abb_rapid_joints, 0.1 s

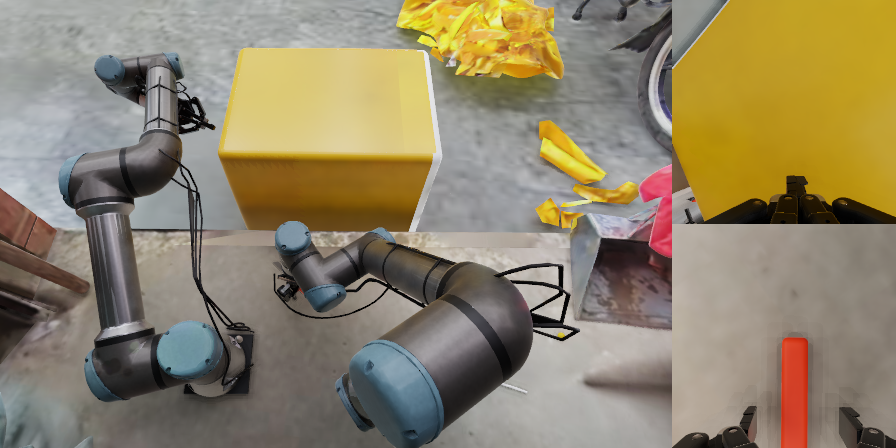R joints 122 -93 143 -140 -90 -15, 203 37 215, 0 0 -100, -74 68 0, 69. L joints 104 -20 26 -36 -143 -172, 698 338 303, -32 -90 -30, 74 -44 52, 1. Camera -159 -43 1261, 47 -1 -88, 0 -100 1
T_ROB_R: MoveAbsJ [122.1,-93.4,143.5,-139.8,-90.0,-14.8], vmax, fine, tool0;
T_ROB_R: g_MoveTo 69.2;
T_ROB_L: MoveAbsJ [103.5,-20.0,26.4,-36.3,-142.8,-171.7], vmax, fine, tool0;
T_ROB_L: g_MoveTo 0.7;

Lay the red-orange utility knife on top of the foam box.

T_ROB_R: MoveAbsJ [122.1,-92.9,144.0,-140.8,-90.0,-14.8], vmax, fine, tool0;
T_ROB_R: g_MoveTo 69.5;
T_ROB_L: g_MoveTo 0.2;
